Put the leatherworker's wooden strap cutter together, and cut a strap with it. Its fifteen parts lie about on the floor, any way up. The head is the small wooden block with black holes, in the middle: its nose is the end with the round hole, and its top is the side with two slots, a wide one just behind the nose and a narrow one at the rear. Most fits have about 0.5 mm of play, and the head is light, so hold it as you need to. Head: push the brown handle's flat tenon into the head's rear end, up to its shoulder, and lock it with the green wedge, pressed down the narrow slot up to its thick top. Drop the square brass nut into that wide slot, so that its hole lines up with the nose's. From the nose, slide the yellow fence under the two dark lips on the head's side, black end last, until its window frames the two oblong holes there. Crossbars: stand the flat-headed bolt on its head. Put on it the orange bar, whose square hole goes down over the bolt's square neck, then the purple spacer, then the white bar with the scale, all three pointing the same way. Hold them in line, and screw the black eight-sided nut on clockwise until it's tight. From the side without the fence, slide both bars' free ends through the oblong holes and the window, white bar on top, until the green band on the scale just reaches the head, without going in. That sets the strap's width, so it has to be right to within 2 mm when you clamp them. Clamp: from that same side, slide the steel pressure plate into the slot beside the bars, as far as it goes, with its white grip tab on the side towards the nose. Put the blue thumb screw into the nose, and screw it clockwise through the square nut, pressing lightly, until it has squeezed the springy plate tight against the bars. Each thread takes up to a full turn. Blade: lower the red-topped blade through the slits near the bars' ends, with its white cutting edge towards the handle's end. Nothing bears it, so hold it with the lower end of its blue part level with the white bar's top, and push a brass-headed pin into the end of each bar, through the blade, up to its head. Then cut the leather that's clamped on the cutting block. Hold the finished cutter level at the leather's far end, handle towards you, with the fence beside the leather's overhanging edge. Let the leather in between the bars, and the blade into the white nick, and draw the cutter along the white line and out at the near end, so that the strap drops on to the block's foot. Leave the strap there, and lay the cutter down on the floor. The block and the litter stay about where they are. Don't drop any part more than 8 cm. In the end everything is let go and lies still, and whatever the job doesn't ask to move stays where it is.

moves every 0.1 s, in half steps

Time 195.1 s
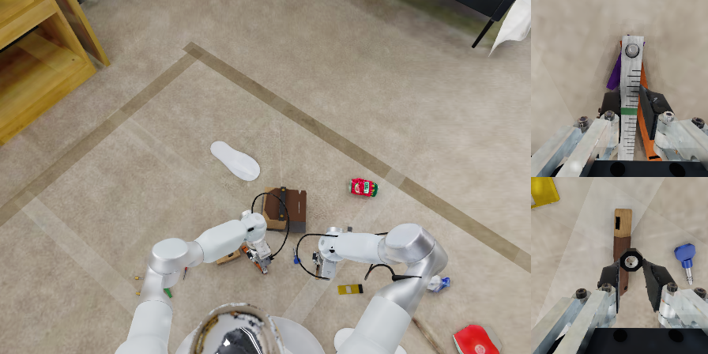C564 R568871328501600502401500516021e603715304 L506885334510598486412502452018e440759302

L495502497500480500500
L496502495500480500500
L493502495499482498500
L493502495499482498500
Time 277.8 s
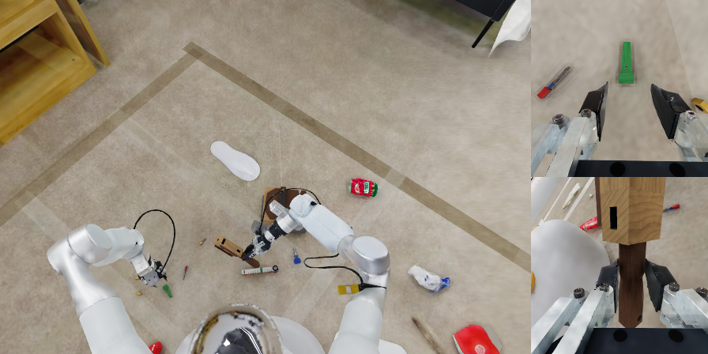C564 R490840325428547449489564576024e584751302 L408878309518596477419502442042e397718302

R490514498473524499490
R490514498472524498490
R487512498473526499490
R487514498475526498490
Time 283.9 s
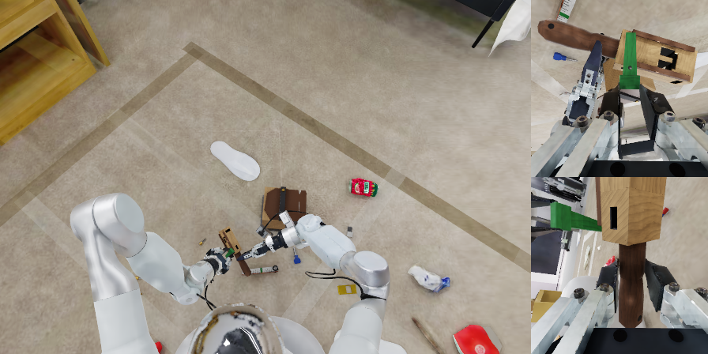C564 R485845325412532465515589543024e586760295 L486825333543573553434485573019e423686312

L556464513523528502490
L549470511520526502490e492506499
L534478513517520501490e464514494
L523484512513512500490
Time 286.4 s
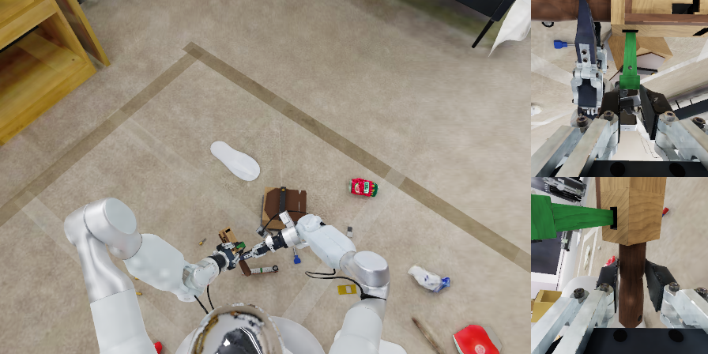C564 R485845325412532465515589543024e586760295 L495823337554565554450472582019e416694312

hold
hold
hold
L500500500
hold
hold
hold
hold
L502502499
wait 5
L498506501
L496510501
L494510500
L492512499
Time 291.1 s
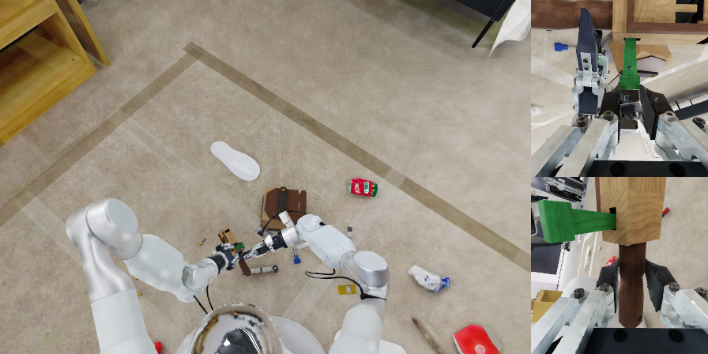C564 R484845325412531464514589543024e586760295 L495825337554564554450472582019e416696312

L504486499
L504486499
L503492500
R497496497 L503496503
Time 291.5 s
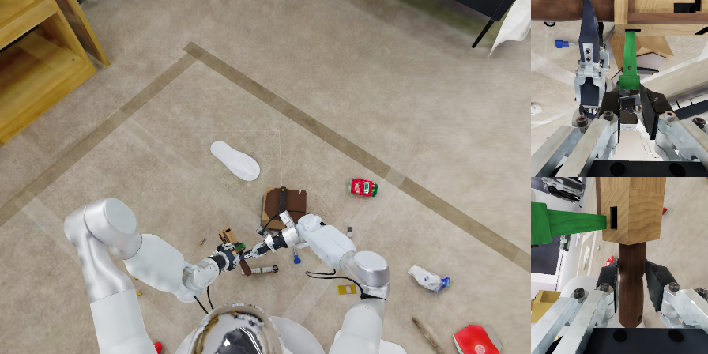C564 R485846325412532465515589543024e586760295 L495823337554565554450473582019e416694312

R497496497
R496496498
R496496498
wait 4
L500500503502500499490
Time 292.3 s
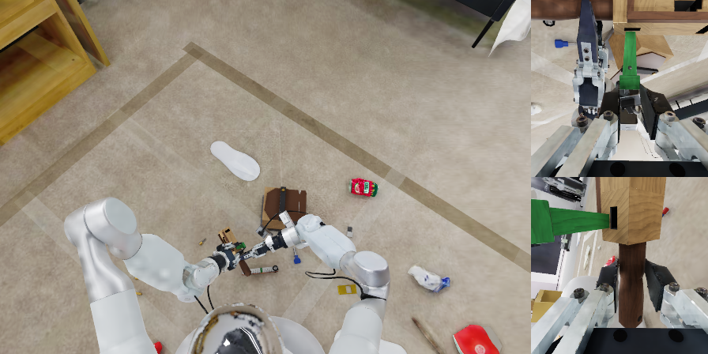C564 R485845325412532464515589543024e586760295 L496823337554564554450472582019e416694312

L500502503503500495490
L497504500503500495490
L492506499505498496490
L496502501
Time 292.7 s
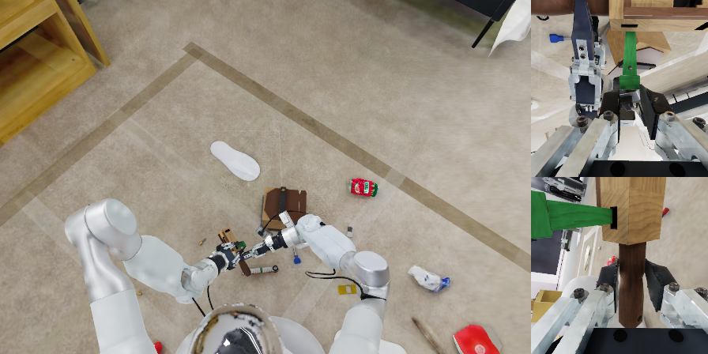C564 R485845325412532465515589543024e586760295 L496822338556561557449471581019e415696312

L497506497
hold
hold
hold
L499500498
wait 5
L499502498
L497504500
L497506500
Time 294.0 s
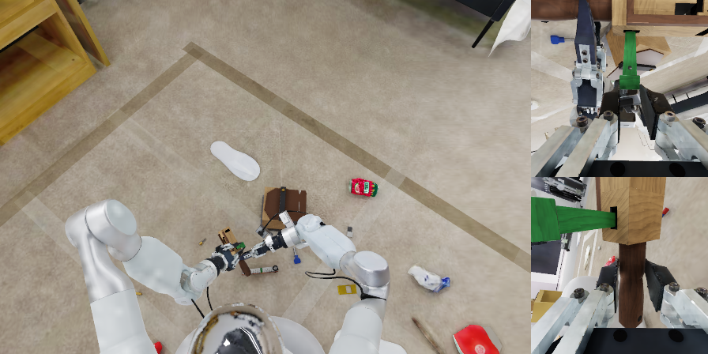C564 R484845325412532465515589543024e586760295 L495823337556561557449471581019e415697312

L498506501
L496506501
L494508502e488508495
L495506504e489506496
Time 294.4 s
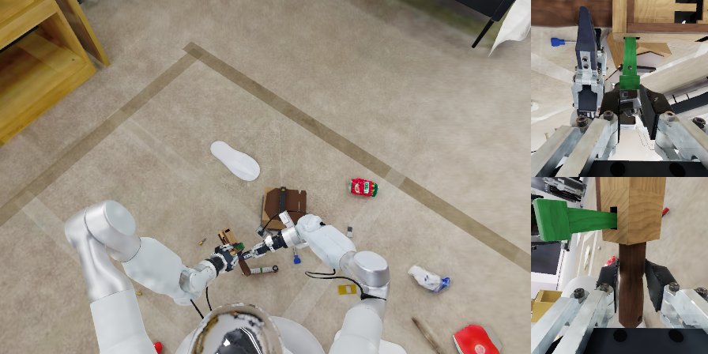C564 R484845325412532465515589543024e586760295 L494825337556561557449471581019e414699312

hold
hold
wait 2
L498506501
L493514501498498501490
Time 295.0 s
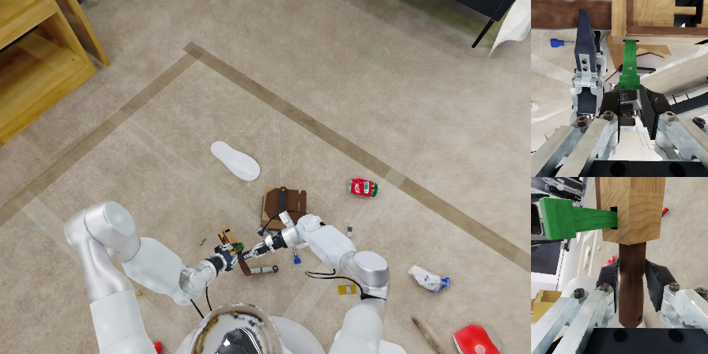C564 R485845325412532465515589543024e586760295 L494826337555561557448472581019e413700311

L488520502
L488520502
L487520500500498503490
L488518502
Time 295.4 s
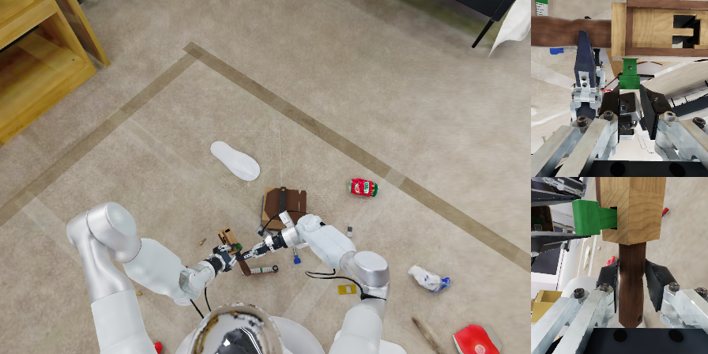C564 R485845325412532465515589543024e586760295 L492829338554562557448471580019e413702312

L493512501
L494512500
L493512498
L494510500
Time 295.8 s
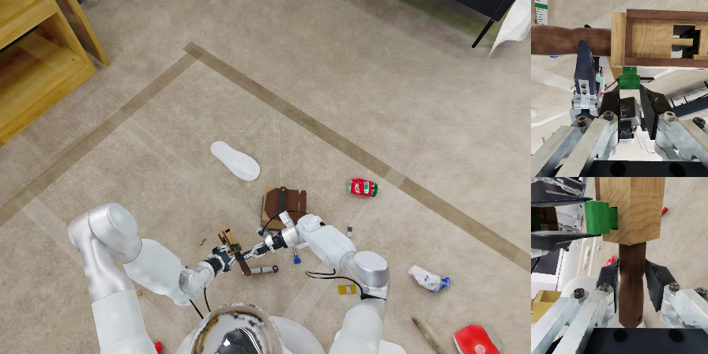C564 R485845325412532465515589543024e586760295 L491831338554561557448471580019e413704312

L492512499
L489516499e488512495
L492512499e486510493
L494506500
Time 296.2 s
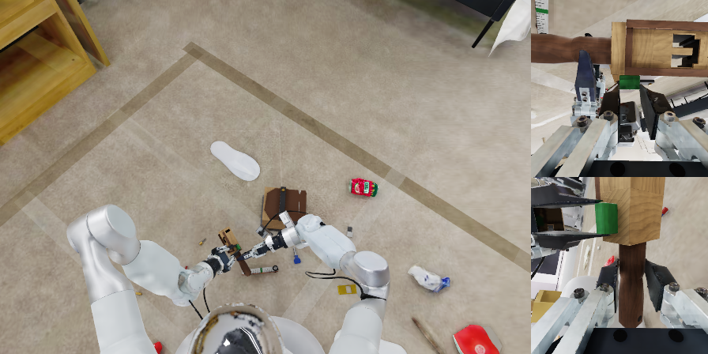C564 R485845325412532465515589543024e586760295 L490833338554561557448471580019e412705311

L496504501
L496504501
L494504500
L494504500
L494504500
L496504501
L496504501
L496504501
L494504500
L494504500
L494504500
L496504501
L497500500
L497498500
L497498500498498501514
L497498500498498501511
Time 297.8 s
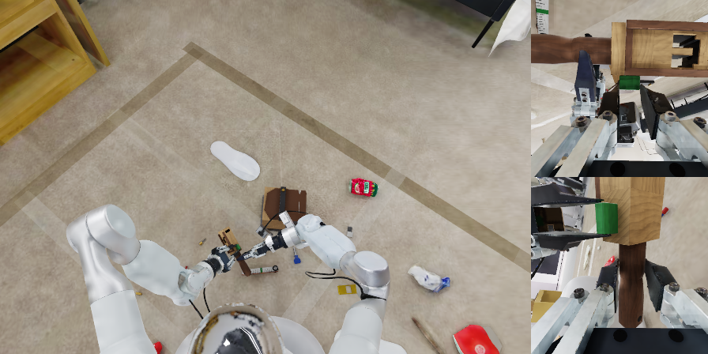C564 R484844325412531464514589543024e586760295 L490833338553562557447471580023e412705311

L498500501498500501509
R507512505 L504496499
R508512504 L503496500
R507508502 L503496500
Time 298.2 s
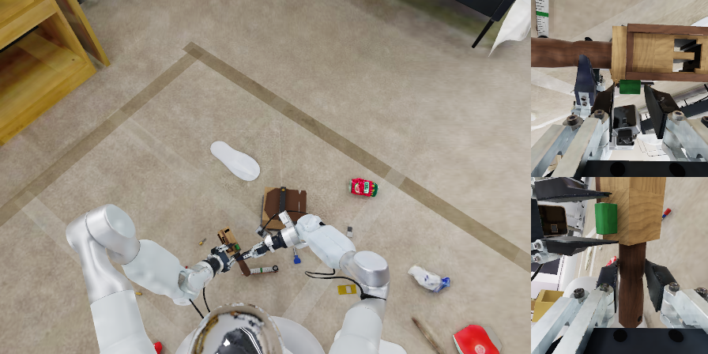C564 R484844325412531464514589543024e586760295 L489833338553563557448472580029e411704311

R504506502 L502498499
R504504502 L491482484
R503502500 L480468470
L461466460497496500513
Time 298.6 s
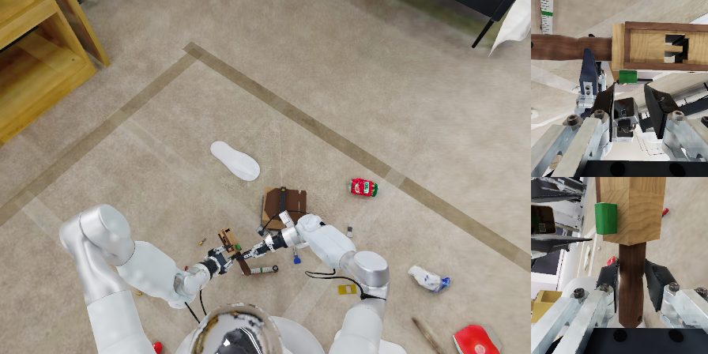C564 R484845325412532465515589543024e586760295 L487829334553563557448471580030e409701310

L451472455496494501513
Re499488511 L442498463490490503510
Re498486513 L437520472484486503500
R503504497 L436528481484484503500
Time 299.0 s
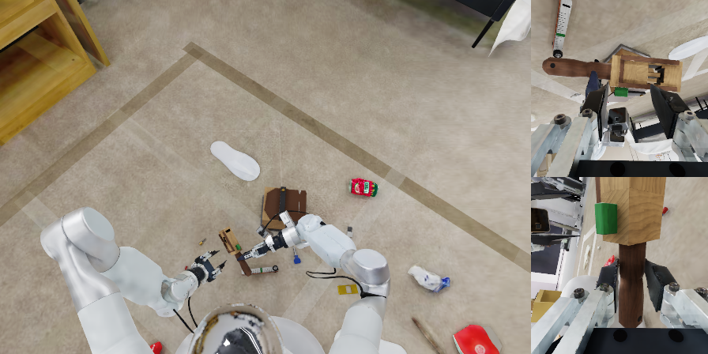C564 R485845325412532464515589543024e586759296 L474829328547568556442477578041e402697306

R480508498503504495490 L436528481484484503500
R463516497505508490490 L439530481484486503500
R455512491504506492490 L436530483485484504500
R450520490502508487490 L435530485485484504500e466500476
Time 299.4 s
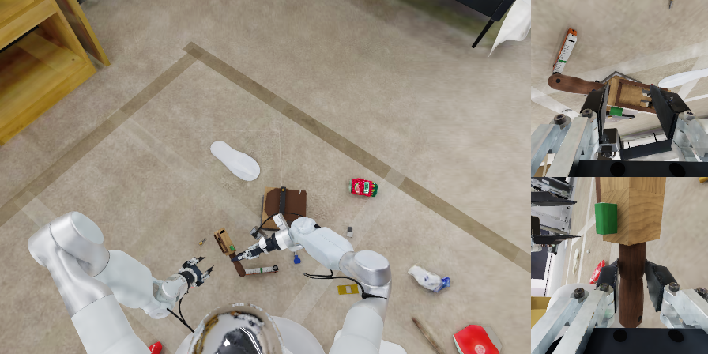C564 R479849325413539469522586545024e587759295 L463835324541575553435483574041e398697303

R440526491504512483490 L435532485485484504500e466498476
R433522483504510486490 L433532486485484504500
R432522482504510486490e484500509 L435530485485486504500
R433526486504512483490e478500511 L433530486485484504500
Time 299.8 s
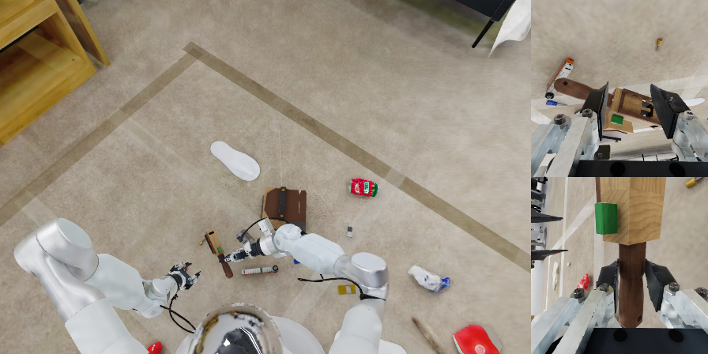C564 R466856325417553481540579546024e585761294 L449843320532582547426490567041e392697298

R435528482504508483490 L433530486485484504500
R440522482504508486490 L433530486485484504500
R447518484504508489490 L433532486484484506500
R453516485502508490490 L433532486485484504500
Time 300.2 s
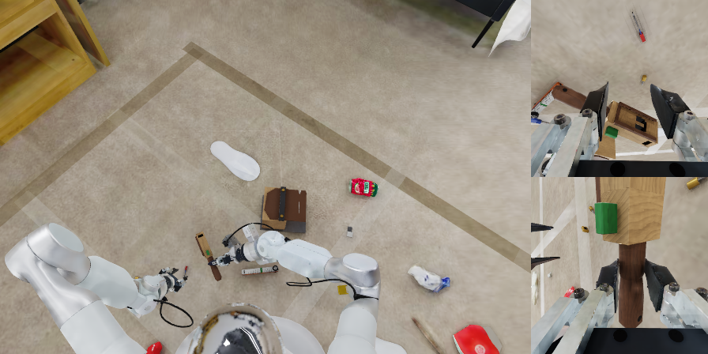C564 R456861324423562488551572547024e580763295 L435850316524588540419496559041e388697295

R471510488499504496490 L434530488485484504500
R488502489e489488515 L432532485484484506500
R500504497e496482517 L434530488485486504500
R506506498 L432532485485484504500e478510480
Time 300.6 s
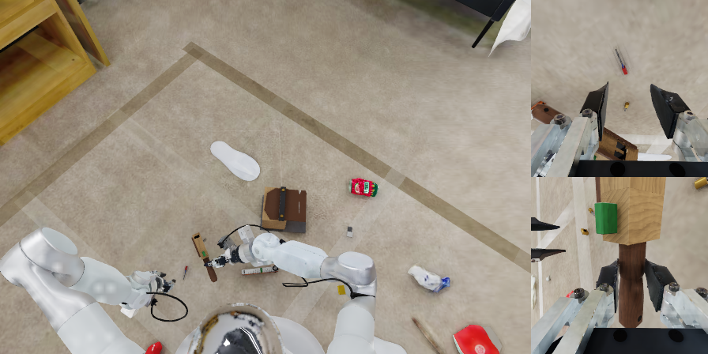C564 R453862323423563489552572546024e578763296 L422856313518593532413499550041e386697292

R502504496 L429532481485484504500e478514480
R502504496 L435532485485484504500
L433532486485484504500
L433532486485484504500
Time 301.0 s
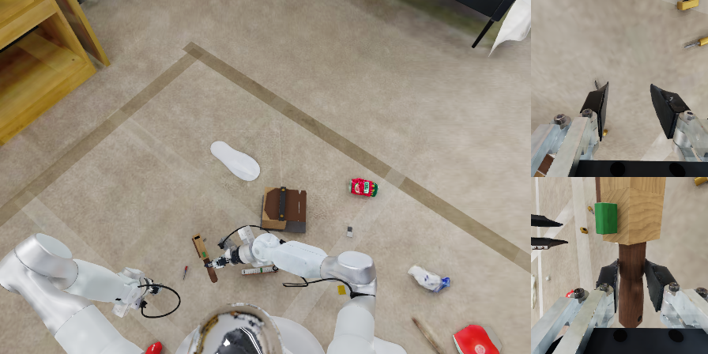C564 R453862323423563488552572546024e578763296 L411862309513596524409502541041e383700290

Re498486513 L433532486485484504500
Re496486514 L434530488485486504500
L437528488487486506500
L445524491491488505500e491520492
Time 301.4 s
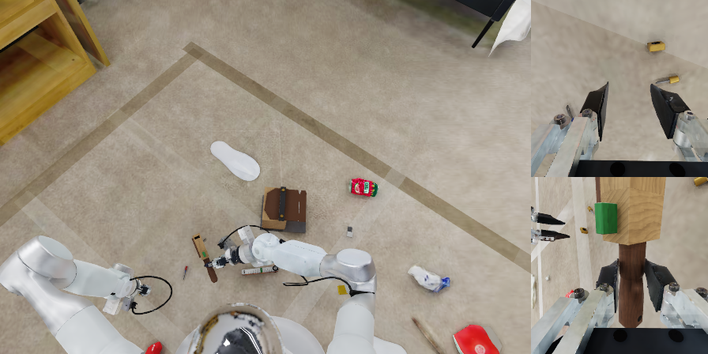C564 R453862323423563489552572546024e577761298 L396870305507599513405503530041e382703289

L459520492491490502500e492518491
L476512497496494501500
L481510503498496501500
L480510496496494501500
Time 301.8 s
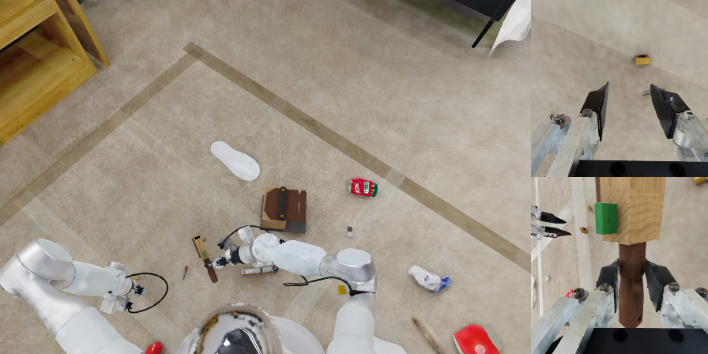C564 R454862323423563488552572546024e577761298 L391872303505599509403503525041e381706288

L478510495494494502500
L483508499
Re498490510 L486508499497496500500
Re498490510 L487508498
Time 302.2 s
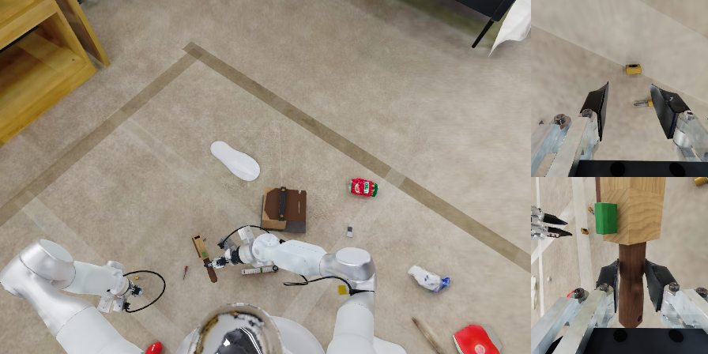C564 R453862323423563489552572545024e577760299 L387874302505600507403503522041e381707288

L486506499496496501500
L486506496
L491506502
L497504503
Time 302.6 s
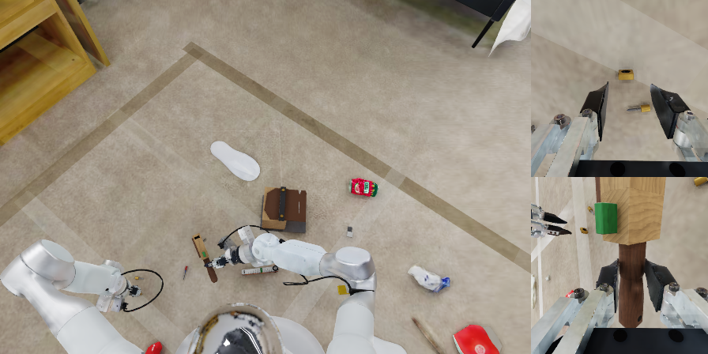C564 R453862323423563488552572546024e577760299 L385875301504600505402503521041e381708288

hold
hold
hold
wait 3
L503522503500494500500
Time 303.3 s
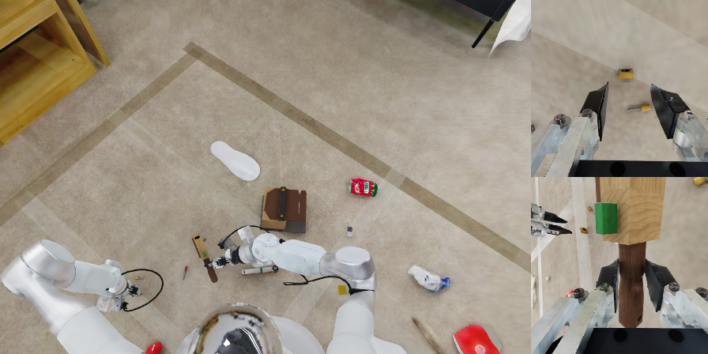C564 R454862323423563489552572546024e577760299 L385876302504600505402503520041e381709289

L504544507498490501500
L502544506498494501500
L501534507
L497528503
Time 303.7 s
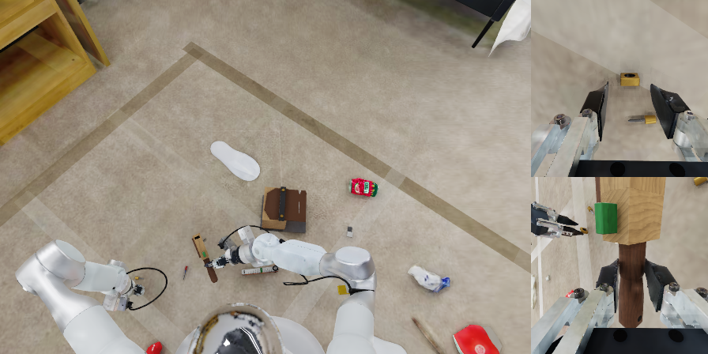C564 R454862323423563489552572546024e577760299 L386883303503600504401503516041e384716290

L498526501
L498516501500498500460
L498506501500498500460
L498500501500500500469
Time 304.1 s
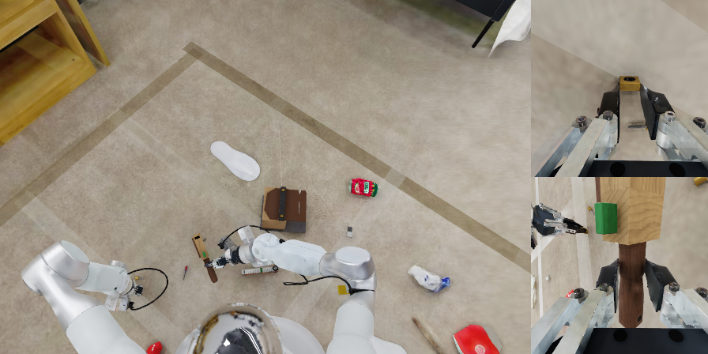C564 R453862323423563489552572546024e577760299 L386887303504600505401503516020e384719291

L499500498500500500481
L499500498500500500481
L499500498500500500481
L500474500
L500448500
L520430514503492500490
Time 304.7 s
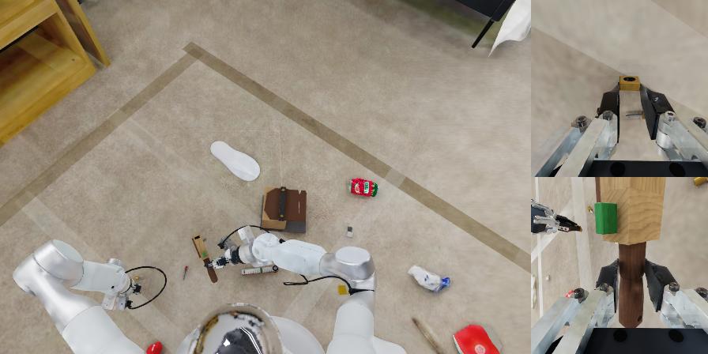C564 R453862323423563489552572546024e577760299 L385880304503600505401502515020e383713290

L542424525504488502490
L560440533506486500490
L563458533506486500490
L561466532506486500490
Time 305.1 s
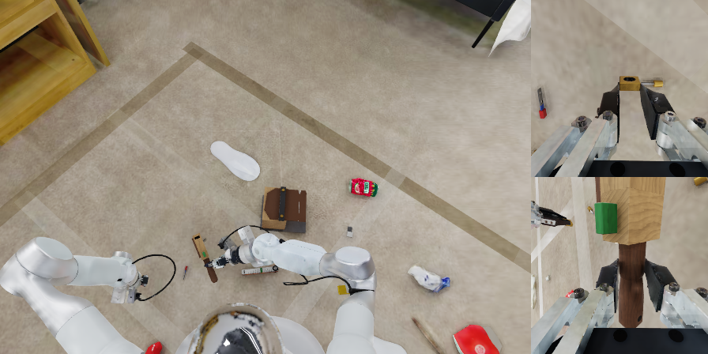C564 R453862323423563489552572546024e577760299 L394869310500600509400500504020e382704289

L562466539506486500490
L563466541506486500490
L562466542508488501490
L561464540508488501490
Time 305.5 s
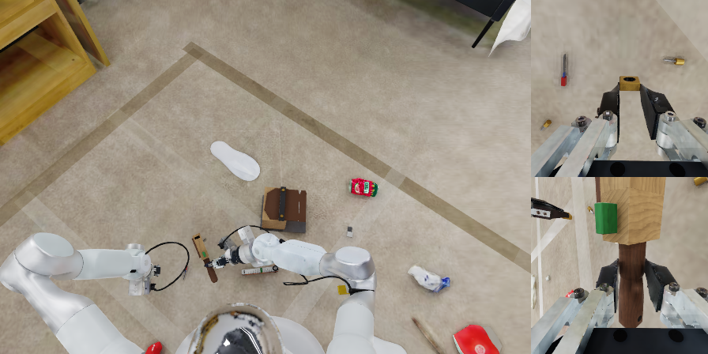C564 R453862323423563489552572546024e577760299 L404863318497599513400498494020e383701290

L561464538506486500490
L561466540506486500490e522484520
L562466542507488502490e525486523
L559466539507488502490
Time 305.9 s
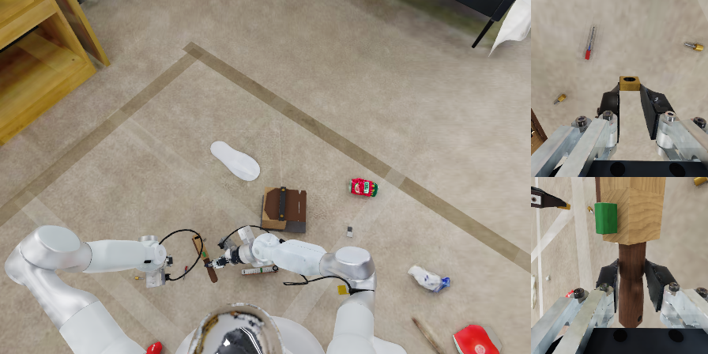C564 R453862323423563489552572546024e577760299 L416855326494598517402497482020e388698294

L562464539506486500490
L558464540507486502490
L560464543508488501490
L559466539506488500490
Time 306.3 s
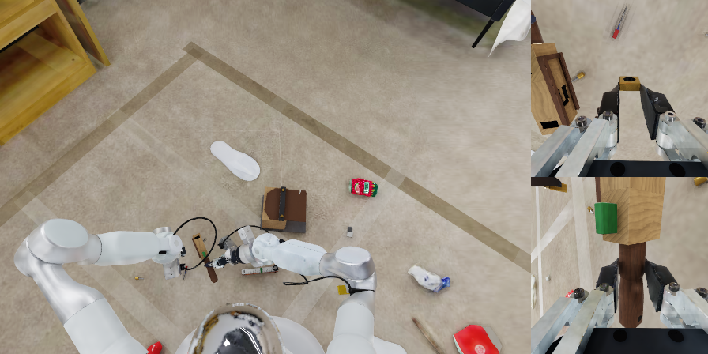C564 R453862323423563489552572546024e577760299 L425849333491597520404496473020e391697298

L558466540507486502490
L558464543507486502490
L558466540507486502490
L535478528506492500490
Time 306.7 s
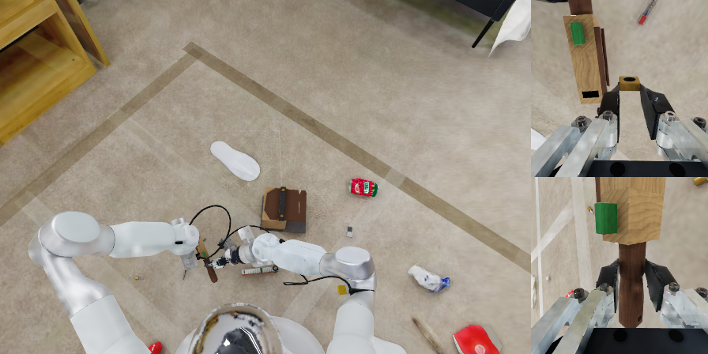C564 R453862323423563489552572546024e577760299 L437842341487596524408496462020e398696302

L532484525503494500490
L529486525504490502490
L538484533506492500490
L527490522504492502490
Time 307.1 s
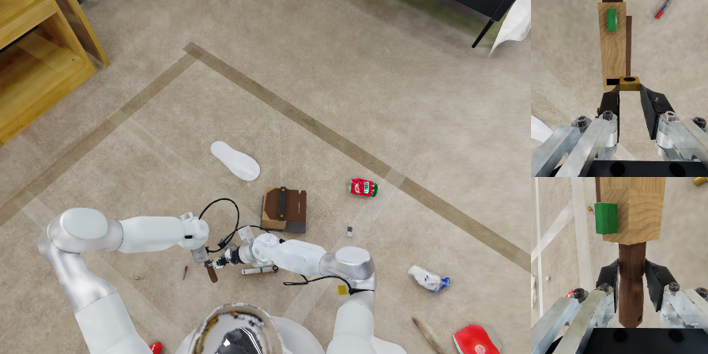C564 R453862323423563489552572546024e577760299 L442839346484595525410497456020e402697305

L518492519504494502490
L511504509
L501514507
L500516506
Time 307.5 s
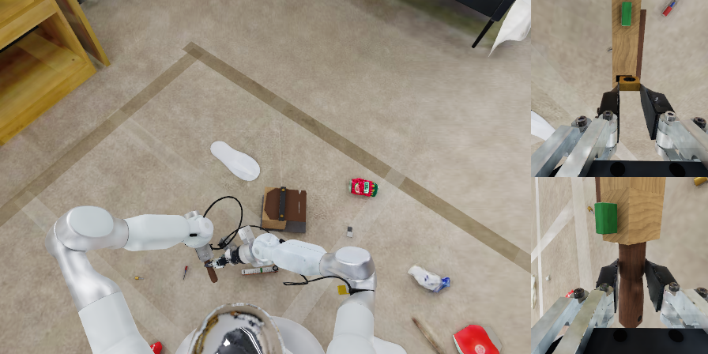C564 R453862323423563489552572546024e577760299 L444840348483595526411497454020e404698307

L501514507
L501514507
L500514506
L500512506
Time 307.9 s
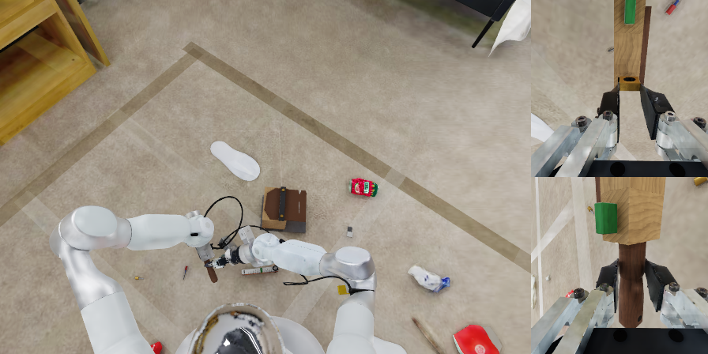C564 R453862323423563489552572546024e577760299 L444842349483595526411497454020e405700307

L500506503
hold
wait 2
L498502507503500497490
L495502512506502495490
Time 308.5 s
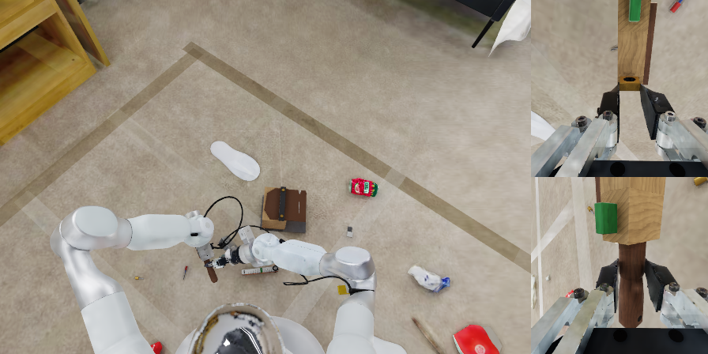C564 R453862323423563489552572546024e577760299 L444843350485595528411499455020e405701307

L490502506
L493502498
hold
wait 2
L500502500501500502490
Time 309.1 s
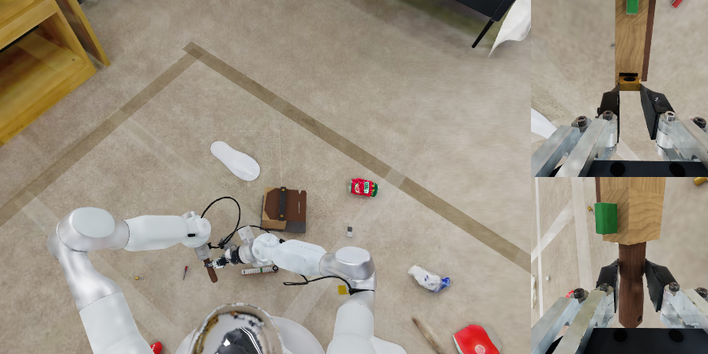C564 R453862323423563489552572546024e577760299 L443844351485595529411500455020e404701307

L500506500
L500506497
hold
hold
